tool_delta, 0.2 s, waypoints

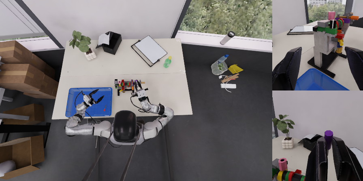R 11 737 293, -33 -18 93, 94 -7 33, 9. L -255 855 245, 74 6 67, 67 2 -74, 59. Camera 1053, 1 95 30, 100 -1 0

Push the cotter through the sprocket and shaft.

R457516509478474511491 L500500500500500500501
